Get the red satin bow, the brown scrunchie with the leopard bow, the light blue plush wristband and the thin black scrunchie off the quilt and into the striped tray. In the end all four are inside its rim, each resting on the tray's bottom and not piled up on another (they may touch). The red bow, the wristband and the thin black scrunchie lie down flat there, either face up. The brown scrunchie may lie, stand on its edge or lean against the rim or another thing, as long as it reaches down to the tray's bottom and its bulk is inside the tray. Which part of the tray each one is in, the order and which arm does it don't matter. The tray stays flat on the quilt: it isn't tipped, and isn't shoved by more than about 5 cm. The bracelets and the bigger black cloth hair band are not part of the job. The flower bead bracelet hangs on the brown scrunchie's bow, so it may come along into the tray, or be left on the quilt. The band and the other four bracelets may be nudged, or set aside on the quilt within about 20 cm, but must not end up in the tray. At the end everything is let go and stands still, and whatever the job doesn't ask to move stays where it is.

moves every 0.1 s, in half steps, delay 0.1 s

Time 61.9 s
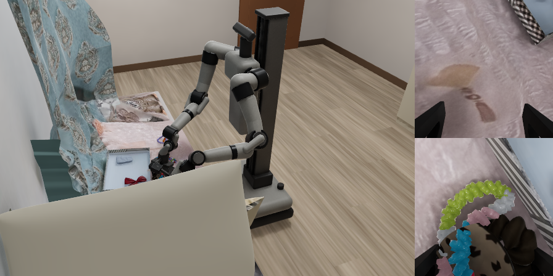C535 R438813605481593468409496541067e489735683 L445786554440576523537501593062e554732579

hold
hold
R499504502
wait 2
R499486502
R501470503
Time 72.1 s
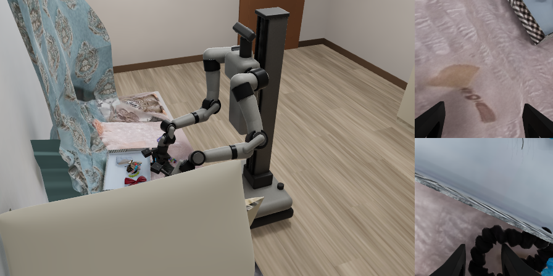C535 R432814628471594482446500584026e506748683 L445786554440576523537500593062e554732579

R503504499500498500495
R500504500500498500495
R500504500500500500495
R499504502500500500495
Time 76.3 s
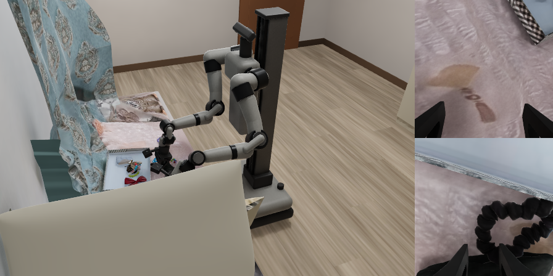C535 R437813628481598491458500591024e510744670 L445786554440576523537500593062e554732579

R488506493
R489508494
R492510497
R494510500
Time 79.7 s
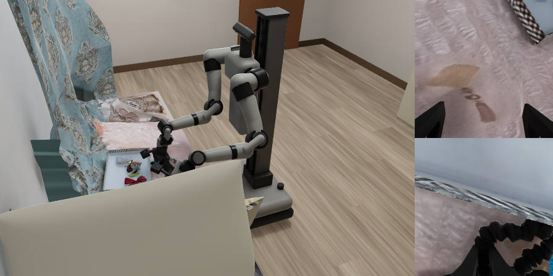C535 R434812628481598492458500591008e509743670 L445786554440576523537500593062e554732579

R501452492492484516500
R505444493489478519500
R506442500489478517500
R504466499494486511500
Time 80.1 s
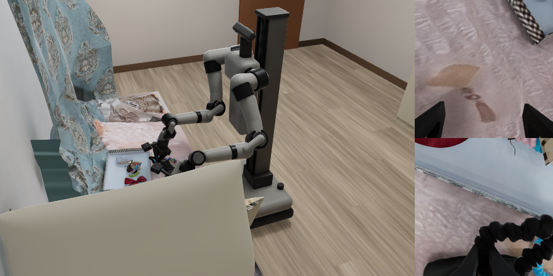C535 R434800627470594482447499585008e512747676 L445786554440576523537500593062e554732579

R503490497497496503500
R505500491
R503498491
R504498489
R504498489
R503500492
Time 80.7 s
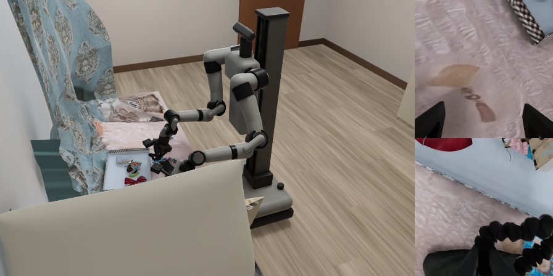C535 R434799628468593482446498584008e512749679 L445786554440576523537500593062e554732579

R502500494
R502500494
R501500496
hold
hold
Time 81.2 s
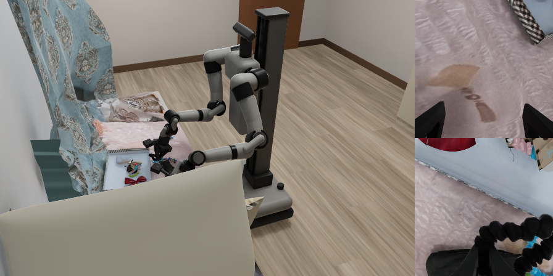C535 R434799627469593481445499584008e512748679 L445786554440576523537500593062e554732579

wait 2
R475496516503504499500
R449492530503508497500
R431490543503510497500
R448486526500506500500
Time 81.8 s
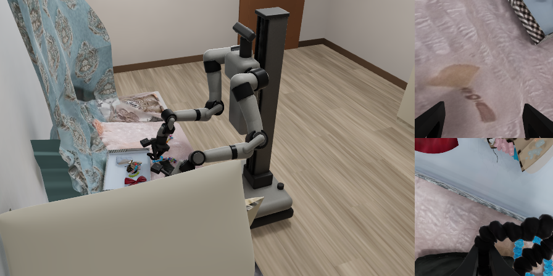C535 R426797633470594483450500586008e507747679 L445786554440576523537500593062e554732579

R454490528503506499500
R446494538503510497500
R437496550504512495500
R453488530503508499500
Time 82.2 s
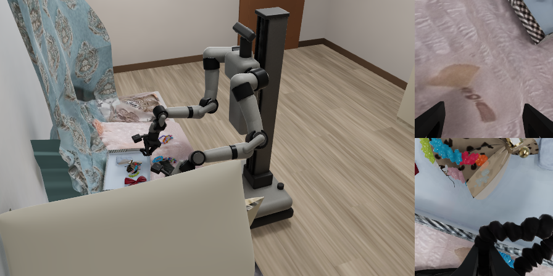C535 R418797639472595485455500589008e500743679 L445786554440576523537500593062e554732579

R458510521502506501500
R463538525503506499500
R471546526503504497500
R484538514
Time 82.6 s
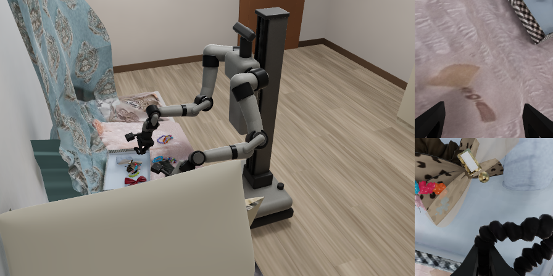C535 R412802643473595487458500591008e495740678 L445786554440576523537500593062e554732579

R489530507
R492526505
R496524505
R494518504
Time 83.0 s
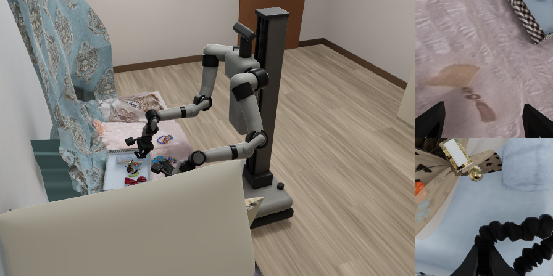C535 R411808642473595486457501590008e494739678 L445786554440576523537500593062e554732579

R494514506
R493512508
R495514509
R495516509
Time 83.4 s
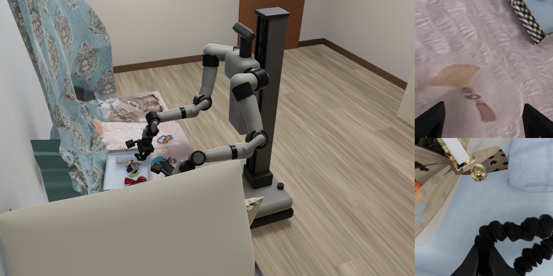C535 R411811642473595486457502590008e493739678 L445786554440576523537500593062e554732579

R493514508
R494506506503502503519
R493500508503502503519
R494500506503502503513
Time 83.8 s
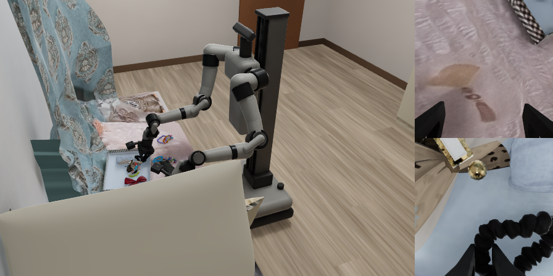C535 R411812642473595486457501590024e493739678 L445786554440576523537500593062e554732579

R493500508
R493498508
R494500511
R495500509
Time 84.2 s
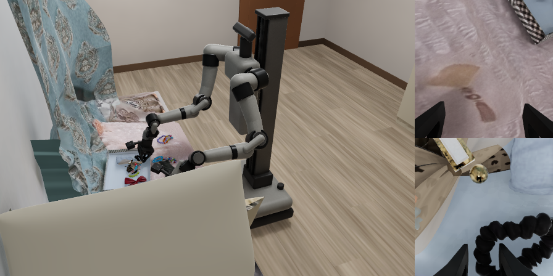C535 R411812642472595486458501591024e493738677 L445786554440576523537500593062e554732579

R495500507
R497502503
hold
hold
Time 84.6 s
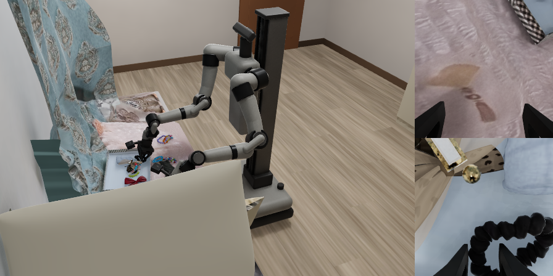C535 R410812643472595487458500591024e493739677 L445786554440576523537500593062e554732579

hold
hold
R506478502
R509454503
R526428511495498507500
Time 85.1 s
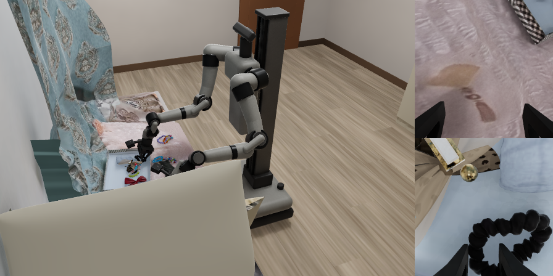C535 R411807643471595488458499591024e496741679 L445786554440576523537500593062e554732579

R545424523492498510500
R564426534491498512500
R578434537490496511500
R550462520491496507500
